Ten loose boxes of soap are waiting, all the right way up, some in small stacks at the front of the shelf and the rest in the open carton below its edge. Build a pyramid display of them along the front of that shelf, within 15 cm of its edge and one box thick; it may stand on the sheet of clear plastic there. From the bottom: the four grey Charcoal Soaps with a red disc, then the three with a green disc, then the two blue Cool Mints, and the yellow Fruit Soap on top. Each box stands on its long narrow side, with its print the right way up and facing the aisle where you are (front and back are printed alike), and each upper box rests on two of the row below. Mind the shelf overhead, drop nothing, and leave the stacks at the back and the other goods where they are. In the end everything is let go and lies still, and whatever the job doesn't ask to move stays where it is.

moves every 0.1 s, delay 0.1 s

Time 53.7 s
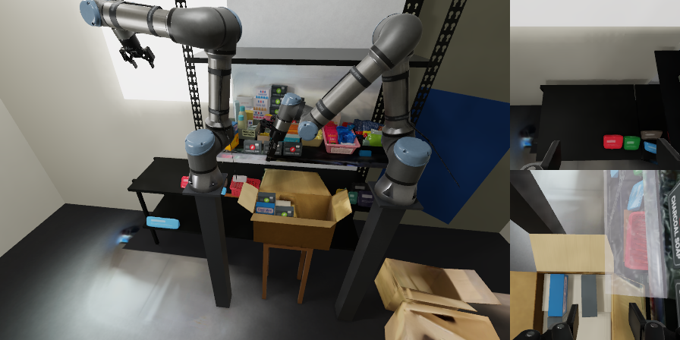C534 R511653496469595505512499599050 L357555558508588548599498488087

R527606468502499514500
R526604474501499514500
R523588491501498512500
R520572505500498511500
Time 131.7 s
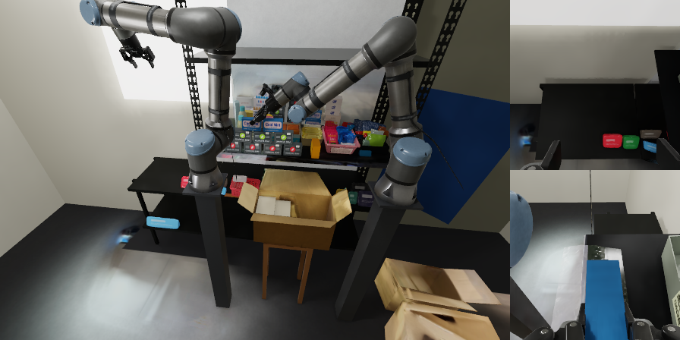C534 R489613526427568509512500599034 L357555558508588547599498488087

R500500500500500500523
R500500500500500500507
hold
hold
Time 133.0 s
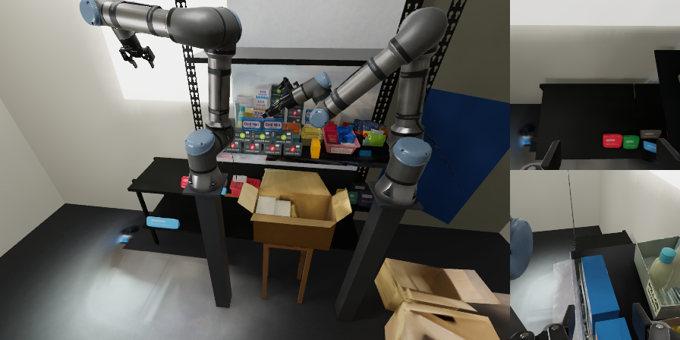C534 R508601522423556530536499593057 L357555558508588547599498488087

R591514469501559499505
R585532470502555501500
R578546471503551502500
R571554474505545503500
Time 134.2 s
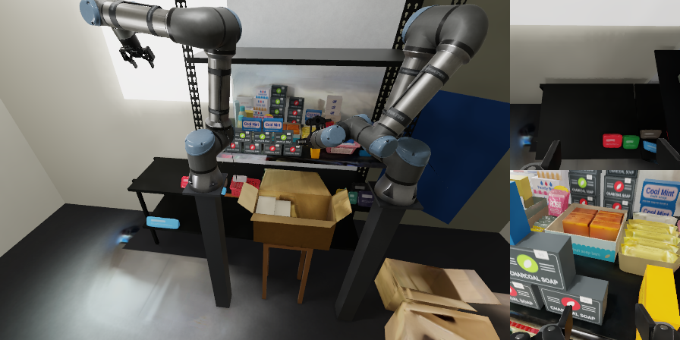C534 R558632504491551586599499511062 L357555558508588547599498488087

R544535484511522501500
R532524493509516500500
R523517499506511500500
R514511502504507500500
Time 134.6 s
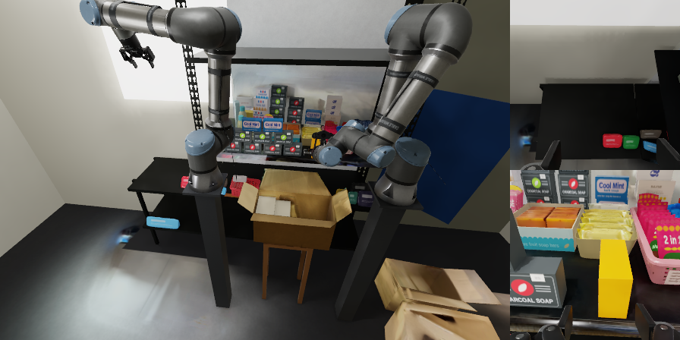C534 R570642500507543590600500492062 L357555558508588547599498488087

R508507502502504500500
R504504502
R502502501
hold
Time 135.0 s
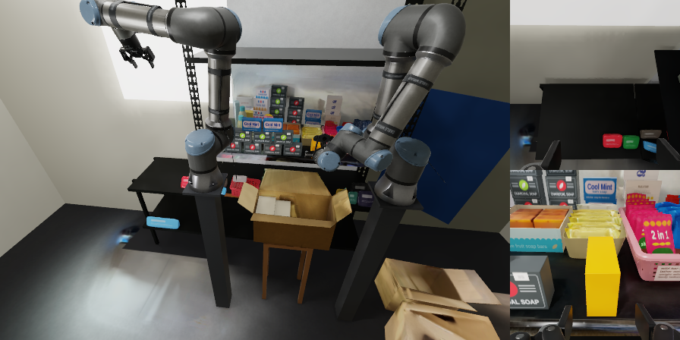C534 R572644501511541591599500488062 L357555558508588547599498488087

hold
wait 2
R503501521
R507503542
R508504551
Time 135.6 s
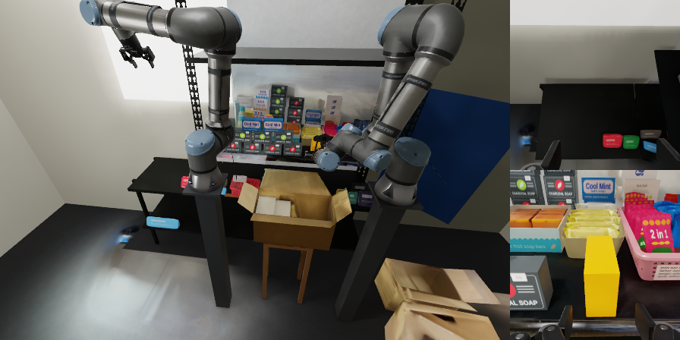C534 R573644502512541591599500487062 L357555558508588547599498488087

R509505554
R508504543
R505503531
R504502521
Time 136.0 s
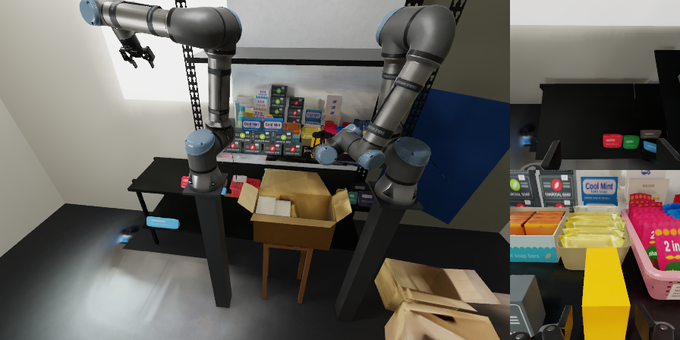C534 R574646514512541590599500487062 L357555558508588547599498488087

R503502514
R502501508500500500460
R501500504500500500460
R501500502500500500460
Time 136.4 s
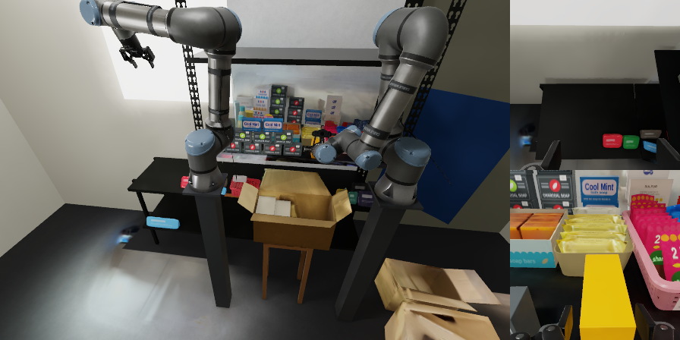C534 R575646517512541590599500487062 L357555558508588547599498488087

hold
R501499500500500499460
R501499500500500499461
R501499500500500499461
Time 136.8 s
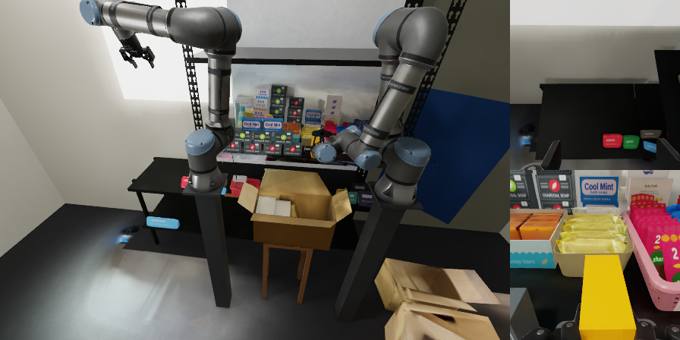C534 R575646518512541590599500487039 L357555558508588547599498488087

R500499500500500500461
hold
hold
hold
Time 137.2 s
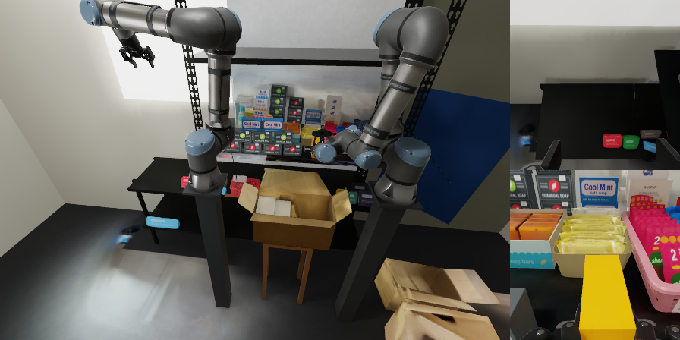C534 R575646518512541590599500487039 L357555558508588547599498488087

R495479502500496500490
R491459504500492500490
R479436509501482500490
R469421513501473500490
R461417514501470500490
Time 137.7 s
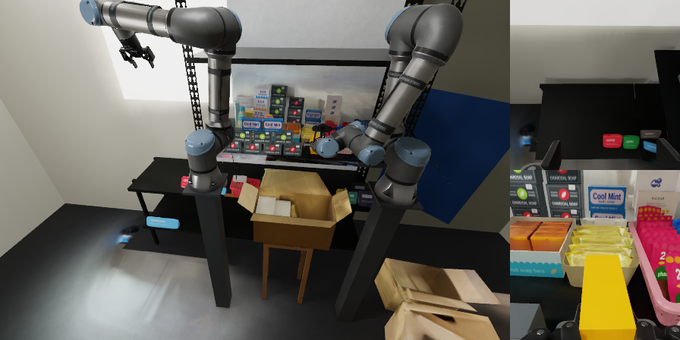C534 R572638519506541591600500494039 L357555558508588547599498488087

R456415514501469500490
R453416514501469500490
R451416514502470499490
R446414515503466499490
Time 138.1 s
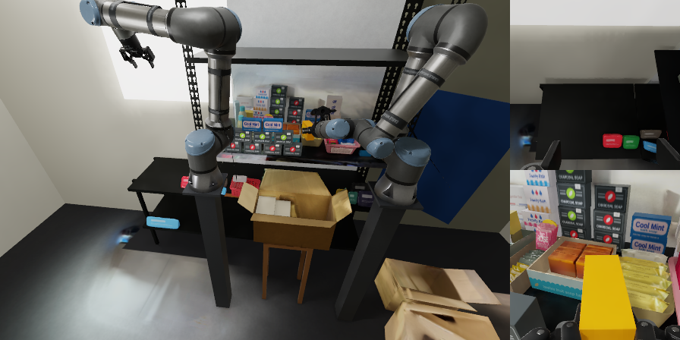C534 R562620522484542589598500518039 L357555558508588547599498488087

R440411516503463500490
R430412515505454500490
R419414514506446501490
R411433509505440501490
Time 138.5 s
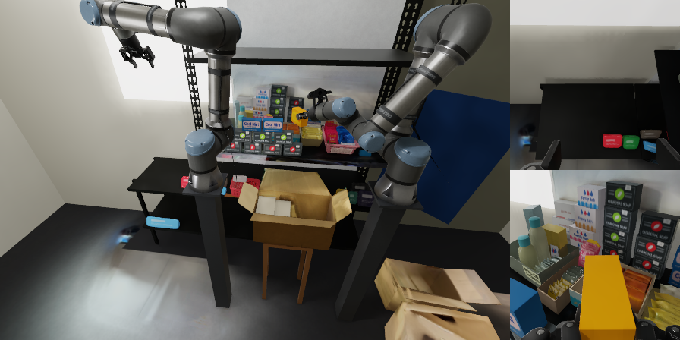C534 R549602525461543582590500543039 L357555558508588547599498488087

R405451504504436502490
R403473498503435502490
R405493494502436502490
R417501493501444501490
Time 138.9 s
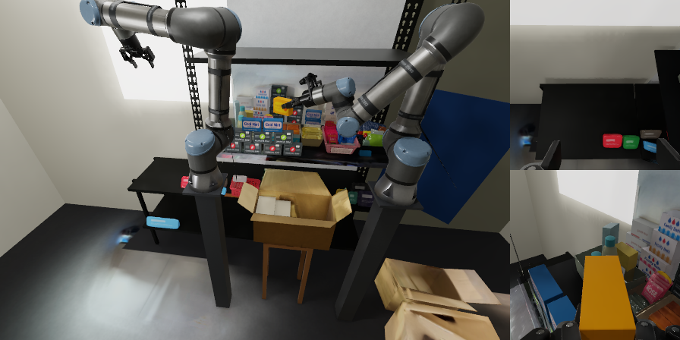C534 R527591526428542555560500580039 L357555558508588547599498488087

R430505494500452501490
R450504496499465500490
R466504498499476500490
R479503500499485499490
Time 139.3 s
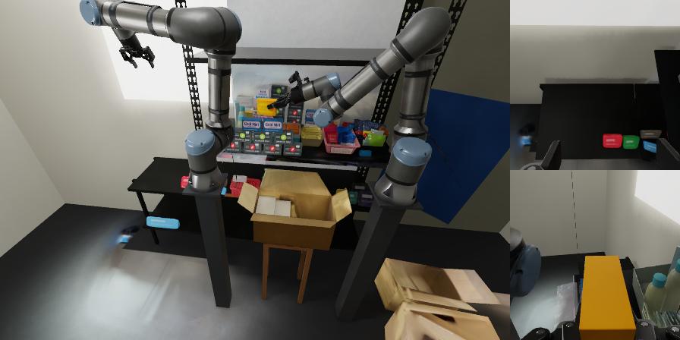C534 R509591524412542521523499597039 L357555558508588547599498488087

R487504502499491499490
R492504502500495499490
R496503502
R498503501
